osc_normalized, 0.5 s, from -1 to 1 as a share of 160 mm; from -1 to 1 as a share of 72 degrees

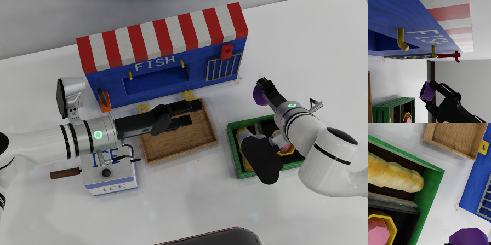R 436 -172 113, 63 -2 -78, 72 39 57, 44. L 388 6 221, 12 -96 -24, 1 -24 97, 61. Camera 99 70 1032, 32 -6 -95, -19 -98 0

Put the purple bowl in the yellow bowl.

[-0.212, 0.440, 0.335, 0.549, -0.142, -0.117, -0.06, 0.005, -0.002, 0.001, 0.000, 0.000, 0.000, -0.98]
